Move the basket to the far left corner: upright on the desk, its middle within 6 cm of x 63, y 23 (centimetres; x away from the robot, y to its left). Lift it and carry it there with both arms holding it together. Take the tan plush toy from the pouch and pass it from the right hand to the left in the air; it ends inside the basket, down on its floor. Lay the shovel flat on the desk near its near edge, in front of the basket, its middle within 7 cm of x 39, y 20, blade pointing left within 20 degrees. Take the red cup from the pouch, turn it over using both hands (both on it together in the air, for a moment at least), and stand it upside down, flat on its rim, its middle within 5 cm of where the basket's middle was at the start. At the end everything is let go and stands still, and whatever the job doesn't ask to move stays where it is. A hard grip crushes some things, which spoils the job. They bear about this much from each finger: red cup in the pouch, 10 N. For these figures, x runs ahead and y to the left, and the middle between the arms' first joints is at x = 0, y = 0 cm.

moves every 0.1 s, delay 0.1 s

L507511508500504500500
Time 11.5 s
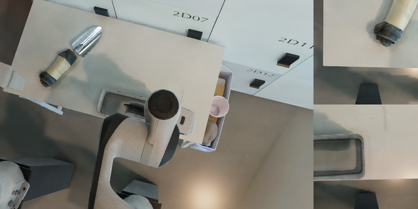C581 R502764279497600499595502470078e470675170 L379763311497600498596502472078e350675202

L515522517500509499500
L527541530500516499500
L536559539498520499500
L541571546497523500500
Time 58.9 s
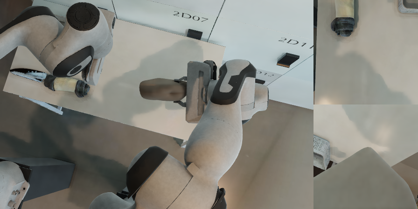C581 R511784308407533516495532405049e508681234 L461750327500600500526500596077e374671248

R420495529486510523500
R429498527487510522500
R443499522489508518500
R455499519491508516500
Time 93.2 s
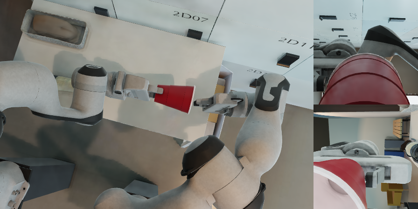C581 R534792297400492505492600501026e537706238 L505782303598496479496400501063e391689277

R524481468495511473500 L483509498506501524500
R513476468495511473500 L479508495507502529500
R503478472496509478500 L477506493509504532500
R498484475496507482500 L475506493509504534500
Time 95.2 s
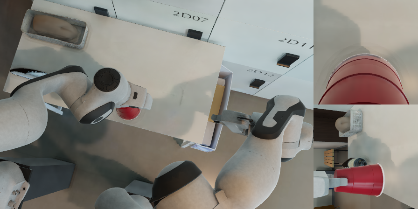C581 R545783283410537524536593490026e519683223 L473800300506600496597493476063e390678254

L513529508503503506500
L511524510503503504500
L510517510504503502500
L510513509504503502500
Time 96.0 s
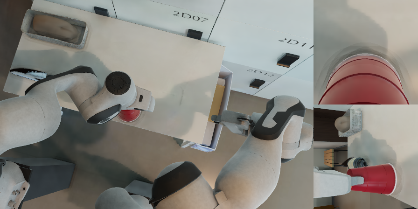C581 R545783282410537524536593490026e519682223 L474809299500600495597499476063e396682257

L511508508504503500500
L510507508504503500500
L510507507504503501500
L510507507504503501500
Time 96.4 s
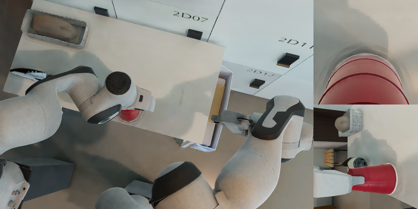C581 R545783282410537524536593490026e519682223 L474809300500600496597499476063e397682257

L509507506504502501500
L507506504
L504503502
hold
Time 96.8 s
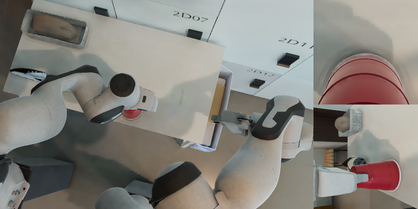C581 R545783282410537524536593490026e519682223 L476811301500600499597500474063e399684257

hold
L497499500
L497499500
L498499499
L498499499
L498499499
L498499499
L498499499
L498499499
L498499499
L498499499
L498499499
L498499499
L498499499
L498499499
L498498499499500500516
L499498499499500500516
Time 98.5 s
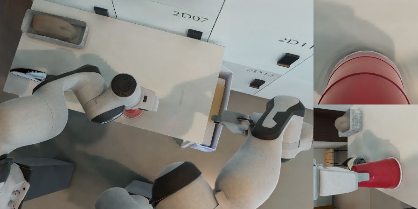C581 R545783282410537524536593490026e519682223 L476811301499600500597500474066e400684257

L499498499499500499510
L500497500
L501497500
L502497500
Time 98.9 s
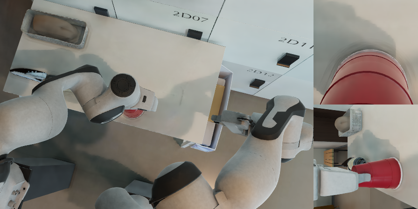C581 R545783282410537524536593490026e519682223 L476811301499600500597501474077e399684257

L502499499
L501500498
L501485499
L501469499
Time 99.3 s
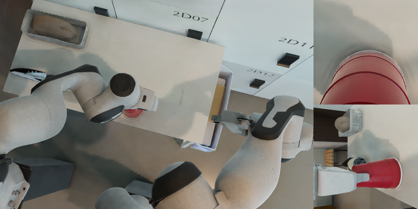C581 R545783282410537524536593490026e519682223 L476810301500600500597500474077e398683257

L500457499
L500450500
L500457500
L500466499
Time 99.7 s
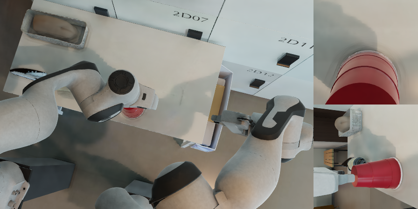C581 R545783282410537524536593490026e519682223 L476799301500600500597500474077e393680254

L500479499
L501487499
L501493500
L501495500
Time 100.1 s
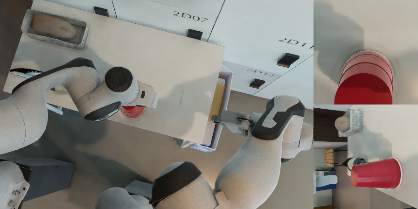C581 R545783282410537524536593490026e519682223 L476791301501600500597499474077e389677252

L502495500
L502494500
L502495500
L502496500
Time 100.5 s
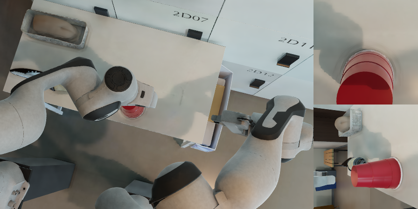C581 R545783282410537524536593490026e519682223 L476790301500600500597500474077e388676251

L503498501
L503499501
L503499501
L503500501
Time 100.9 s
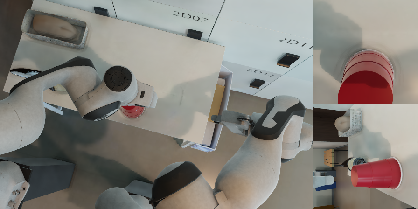C581 R545783282410537524536593490026e519682223 L475789301500600500597500474077e388676251

L503500501
L502501500
L502502500
L501502500
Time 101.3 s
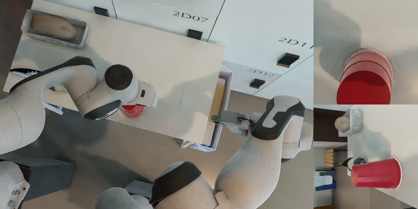C581 R545783282410537524536593490026e519682223 L476789301500600499597499474077e388676251

L501503501
L501502501
L501502501
L501502501
L501502501
L501502501
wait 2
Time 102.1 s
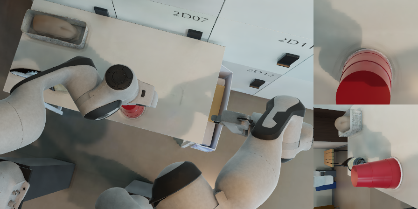C581 R545783282410537524536593490026e519682223 L476789301500600499597500474077e388676251

hold
hold
hold
hold
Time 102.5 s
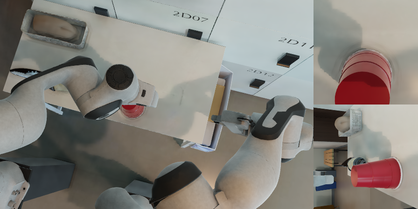C581 R545783282410537524536593490026e519682223 L476790301500600499597500474077e388677251

hold
hold
hold
hold
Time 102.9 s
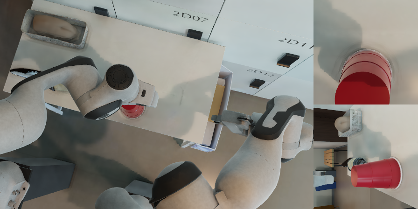C581 R545783282410537524536593490026e519682223 L476789301500600499597500474077e388677251

hold
hold
hold
hold
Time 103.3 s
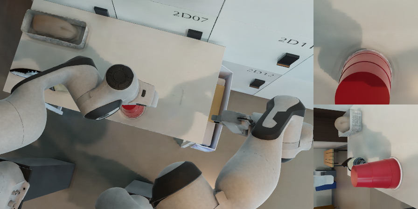C581 R545783282410537524536593490026e519682223 L476789301500600499597500474077e388677251

done
